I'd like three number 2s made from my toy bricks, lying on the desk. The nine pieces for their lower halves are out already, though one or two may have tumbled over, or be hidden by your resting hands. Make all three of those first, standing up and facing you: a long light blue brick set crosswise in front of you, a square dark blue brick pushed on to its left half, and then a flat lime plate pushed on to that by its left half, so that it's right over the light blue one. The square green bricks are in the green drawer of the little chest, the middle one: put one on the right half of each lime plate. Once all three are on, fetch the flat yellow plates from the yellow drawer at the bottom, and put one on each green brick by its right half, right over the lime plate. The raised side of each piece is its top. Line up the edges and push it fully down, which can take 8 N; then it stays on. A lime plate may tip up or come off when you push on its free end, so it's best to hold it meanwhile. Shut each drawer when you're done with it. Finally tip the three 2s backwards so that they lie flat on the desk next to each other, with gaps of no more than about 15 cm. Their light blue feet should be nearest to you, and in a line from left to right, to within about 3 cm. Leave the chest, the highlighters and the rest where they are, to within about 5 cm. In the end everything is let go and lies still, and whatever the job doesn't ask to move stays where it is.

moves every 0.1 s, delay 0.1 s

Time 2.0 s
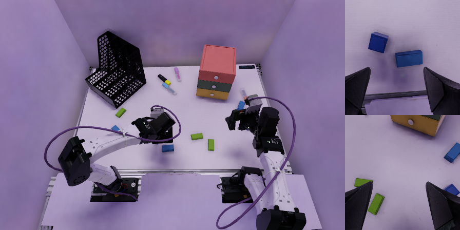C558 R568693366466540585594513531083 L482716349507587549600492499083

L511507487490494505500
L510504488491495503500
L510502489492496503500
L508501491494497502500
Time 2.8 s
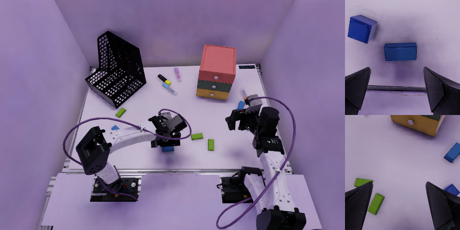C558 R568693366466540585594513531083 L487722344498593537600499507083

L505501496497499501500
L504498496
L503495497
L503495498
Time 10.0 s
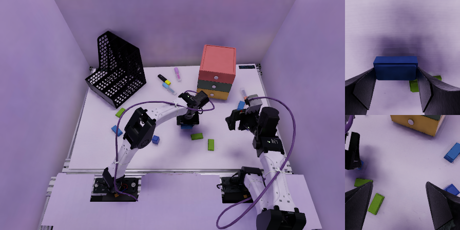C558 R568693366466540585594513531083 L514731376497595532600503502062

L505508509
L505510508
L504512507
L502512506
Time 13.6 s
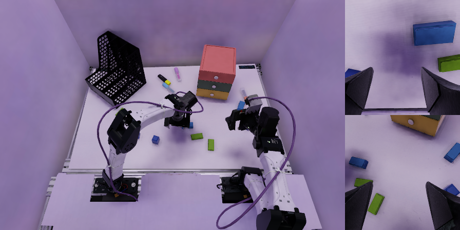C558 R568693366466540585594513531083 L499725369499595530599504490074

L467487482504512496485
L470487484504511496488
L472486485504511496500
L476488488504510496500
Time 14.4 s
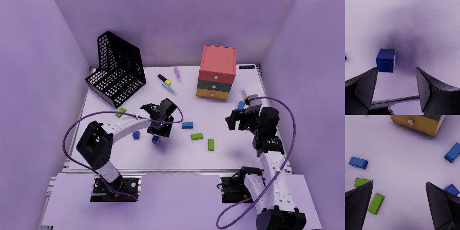C558 R568693366466540585594513531083 L479722358506595531596502473060

L489495493502504498500
L490494494502504498500
L492493496502503497500
L495494497502502497500
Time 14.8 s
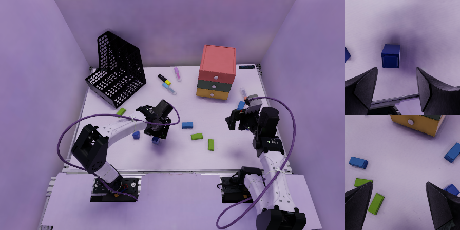C558 R568693366466540585594513531083 L476722356508595530595502470060

L495497497501502498500
L496498497502502498500
L495500497502503498500
L495499498502502498500
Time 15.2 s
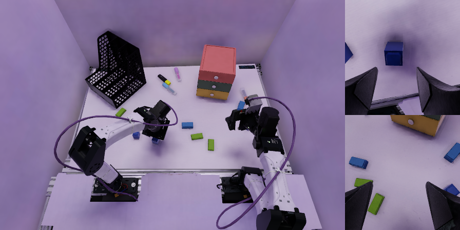C558 R568693366466540585594513531083 L474723355508595530595502468060

L498496500502502497500
L501495501502501497500
L502495501502501497500
L501496500
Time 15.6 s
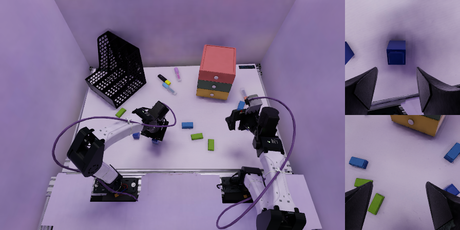C558 R568693366466540585594513531083 L473723355509595530594502466060

L501496500
L501496500
L501497501
hold
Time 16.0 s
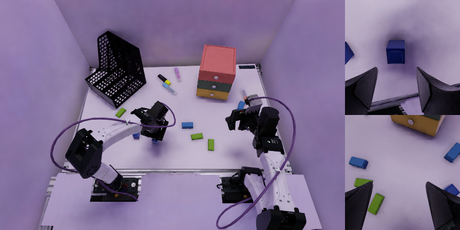C558 R568693366466540585594513531083 L473722355511594531594500466060

hold
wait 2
L499507500
L498512501
L498516502
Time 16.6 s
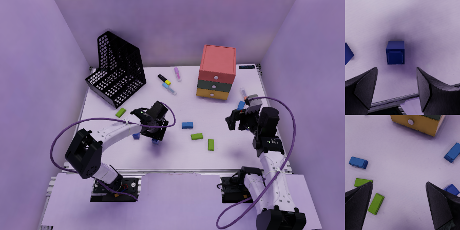C558 R568693366466540585594513531083 L473723355511594532594500466060

L500516503
L502516504
L503516504
L502516504
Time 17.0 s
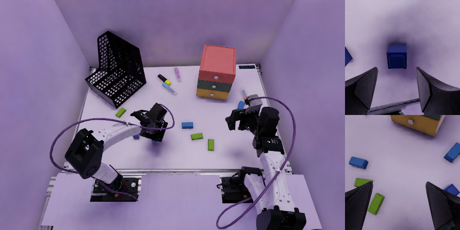C558 R568693366466540585594513531083 L473726355512594532594500466060

L502514503
L501513502
L501514502
L501516501
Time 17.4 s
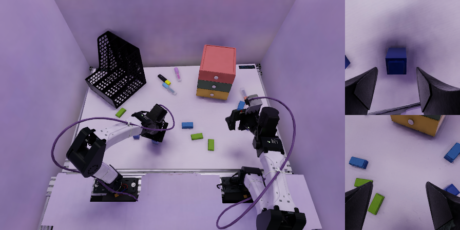C558 R568693366466540585594513531083 L473728356513594533594499466060

L500515501497500502500
L500512500497500502500
L500508500
L501506500
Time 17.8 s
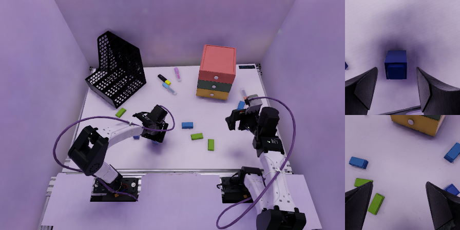C558 R568693366466540585594513531083 L473731356512594532594499466060

L500506500
L500506500
L501505500
L501503501
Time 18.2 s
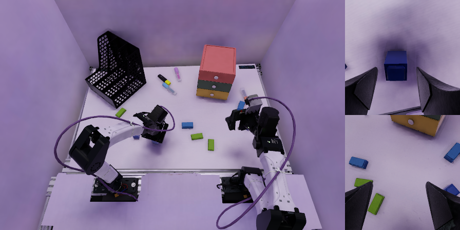C558 R568693366466540585594513531083 L473732356511594531594500466060

hold
L502498502
L502498502
L502498502
L501498502
L501498502
L501498501
L501498501
L501498501
L501498501
L501498501
L501498501
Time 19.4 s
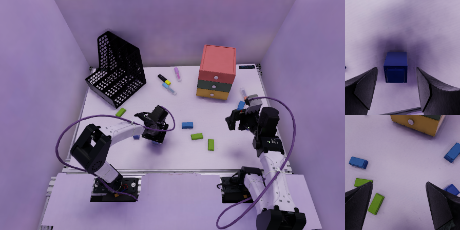C558 R568693366466540585594513531083 L473733356511595530594500466060

hold
hold
hold
hold
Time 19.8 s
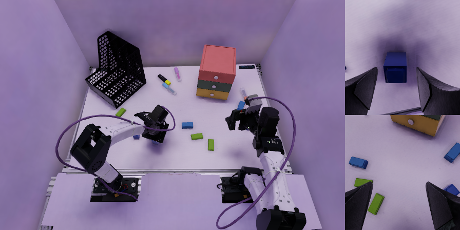C558 R568693366466540585594513531083 L473732356511595531594500466060

L500500499500500500460
L500500499500500500460
L499500499500500500468
L499500499500500500488
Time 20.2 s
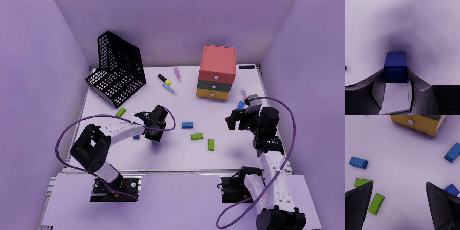C558 R568693366466540585594513531083 L473732356511595531594500466030

L499500499500500500487
L500500499500500500487
L500500499
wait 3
L502488499500499500490
L505475498500498500490
L517472506500494500490
L528472514501491499490
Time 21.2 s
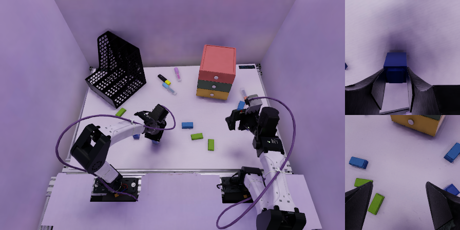C558 R568693366466540585594513531083 L474730356511595530594500466031

L535480517500489500490
L534493518498487503490
L531501517496486505490
L530501518497485505490
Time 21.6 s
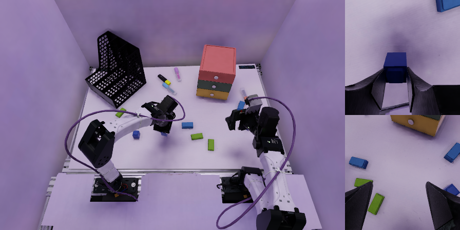C558 R568693366466540585594513531083 L487722363514593533596496472031

L519500513499487504490
L520499514499487504490
L521500514499487504490
L528499519499487504490
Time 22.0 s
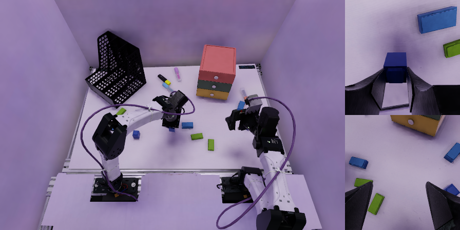C558 R568693366466540585594513531083 L496720369510594533598495482031

L529502519499487504490
L523503514498488505490
L518504512498488506490
L509505506499490506490
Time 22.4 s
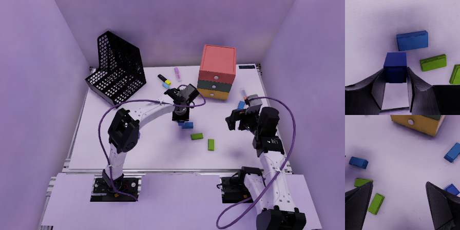C558 R568693366466540585594513531083 L508718376509594534599494491031

L504511503499492506490
L500515501499493506490
L501516503499493506490
L503516505500493505490
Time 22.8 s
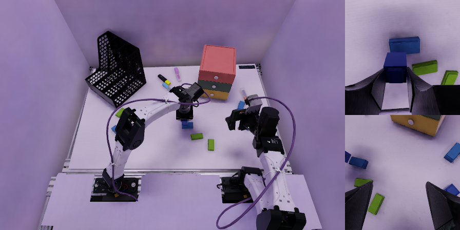C558 R568693366466540585594513531083 L512719378506594534600495496031

L501513503500495505490
L498513501500496504490
L497513500500497504490
L496515500501497504490
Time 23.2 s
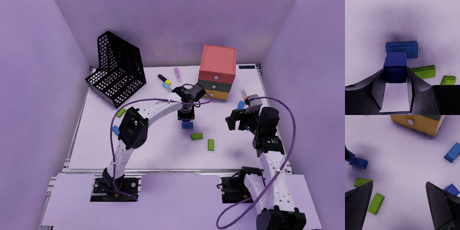C558 R568693366466540585594513531083 L513721378505594533600495499031

L496518500501497504490
L496518500500498504490
L496516500500498505490
L496514500500498504490
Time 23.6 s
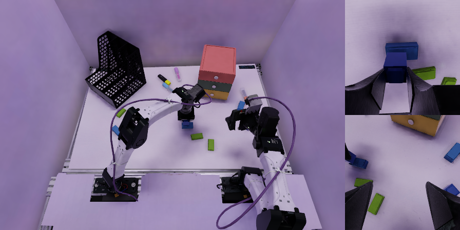C558 R568693366466540585594513531083 L513722379505594533600495500031

L496513500500498504490
L496513500500498504490
L496513500500498504490
L496513500500498504490
L496511499500498504490
L497506499
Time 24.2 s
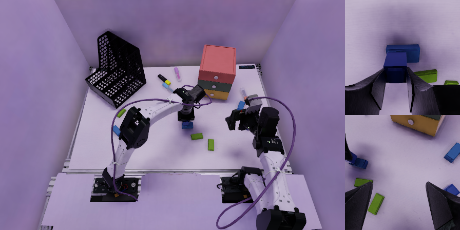C558 R568693366466540585594513531083 L513724379502594533600497501031

L499502499
hold
hold
hold
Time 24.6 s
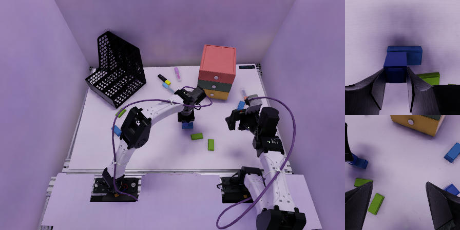C558 R568693366466540585594513531083 L512726379500594534600499502031

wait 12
L500501501
L500503500
L500505500499501500490
L500507500
L500506500
L500506500
L500506500
L500506500
L497514497497500502490
L494521493495501504490
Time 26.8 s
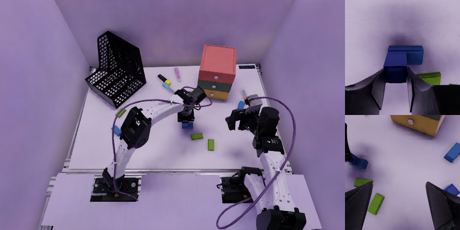C558 R568693366466540585594513531083 L512726378499594533600500502031

L490530489492501507490
L487534486490501508490
L487533485490501508490
L487533485490501508490
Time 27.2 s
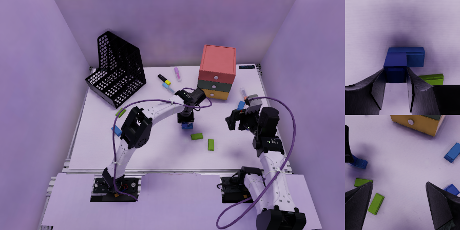C558 R568693366466540585594513531083 L512728378498595532600501502031

L487532485490501508490
L487532485490501508490
L487532486490501508490
L495514494496500503490
L502496502501500499490
L502496502
L502497502
L502498502
L502498502
L502498502
L502498502
L502498502
L502498502
L502498501
L501498501
L501498501
L501498501
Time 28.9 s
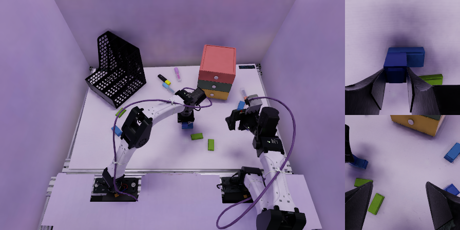C558 R568693366466540585594513531083 L512728378498595533600501502031

L500498500
hold
hold
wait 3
L499500499500500500514
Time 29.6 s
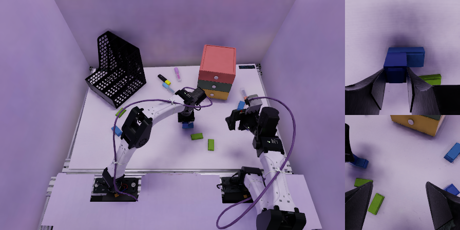C558 R568693366466540585594513531083 L512727379499594533600500502031

L499500499500500500514
L499500499500500500513
hold
hold
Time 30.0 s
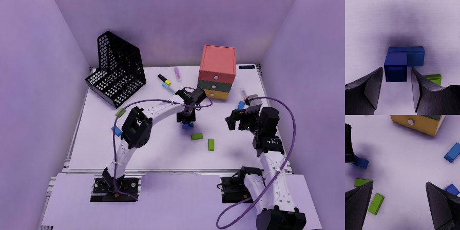C558 R568693366466540585594513531083 L512727379499594533600500502043

hold
hold
hold
hold
L501492501
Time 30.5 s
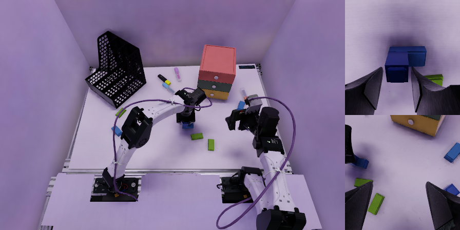C558 R568693366466540585594513531083 L512728378498595532600501502043

L501487501
L501481501
L501475501
R488508498494501497500 L503469503
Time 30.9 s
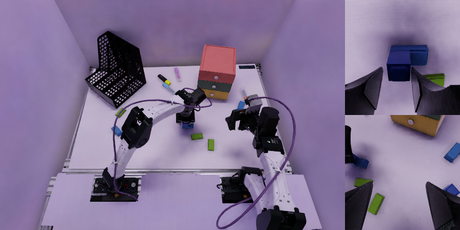C558 R568693366466540585594513531083 L511727378497595532600502502043

R477516496488501495500 L503466503
R466523494481502493500 L498462501
R469525494478507491500 L492460498
R485516498483511492500 L490467497
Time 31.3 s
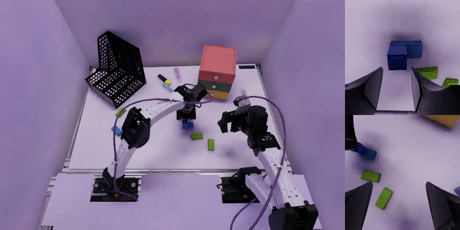C558 R557699364462552577592513537083 L512720378498595533600501502043

R490513498486512492500 L480470489
R493512498487513493500 L472470483
R486510498487511492500 L463470478
R488507499490508495500 L473475486502500497500
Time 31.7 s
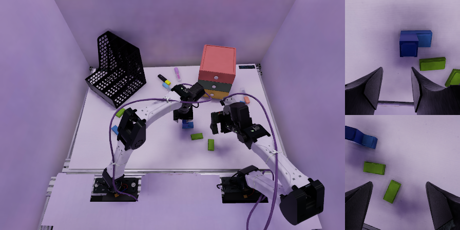C558 R550706363470568567594511531083 L506715373496595530600504502043

R490508499490509494500 L477480490503500496500
R489509498489509494500 L476487489502500496500
R482510499487508493500 L467493481
R485508498490506495500 L475490487
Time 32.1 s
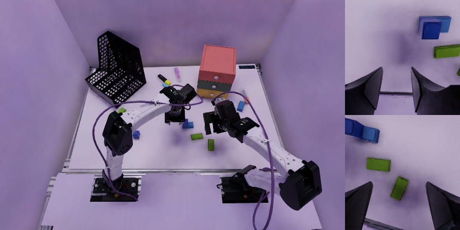C558 R544710362477578559596508527083 L496711367496595531600504503043

R486510497489507494500 L478484488503501496500
R485510496488508493500 L477486487503501496500
R481510497487507493500 L473491483501501497500
R481513496487506493500 L473490484
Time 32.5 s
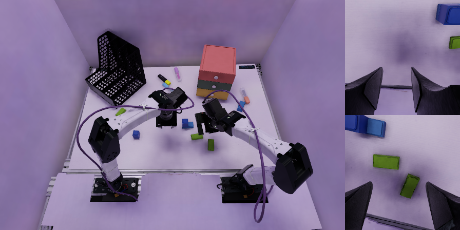C558 R537714361482586548597506525083 L487708361496595532600503503043

R488511494488507493500 L479489489501501497500
R491507495490506494500 L483492490501501497500
R493505496492506494500 L486496491
R497502497495505495500 L491498494
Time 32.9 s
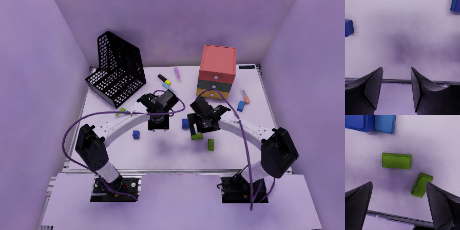C558 R530719360487592538598504522083 L479705356497594533600502503043

R500502497496504496500 L494497496
R502501498497504496500 L495497497
R502501500498503496500 L494497496
R501502500498503496500 L493496496
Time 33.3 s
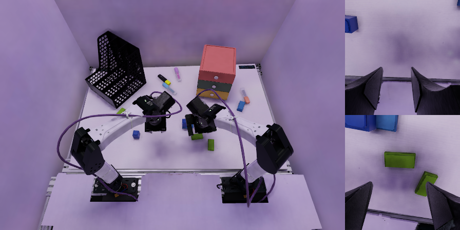C558 R529721359490593534598503520083 L476705354497594533600502503043

R501503500498502497500 L493496496
R501502500498503497500 L492497495
R501500500498502497500 L495498496
R501498500499502497500 L497499498
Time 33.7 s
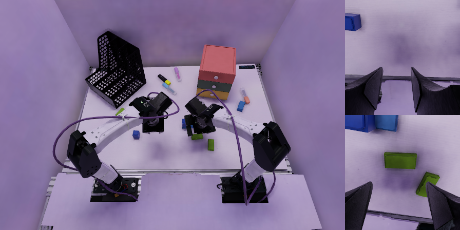C558 R528723359491594532598502519083 L474704353498594534600501503043

R501497500499502498500
R502497499
R503497500500502498500
R503497500
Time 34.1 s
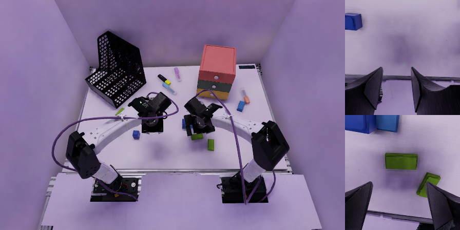C558 R528723359492594532598502519083 L474704353499594534600501503043

R503497500
R503498500
R503499500
R502500500
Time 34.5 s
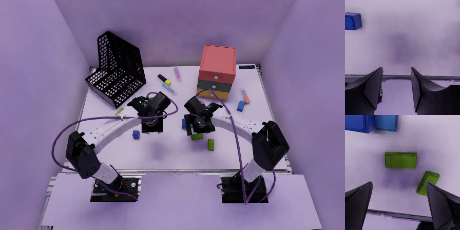C558 R528722359493595532598502518083 L474704353499594533600500502043

hold
hold
hold
hold
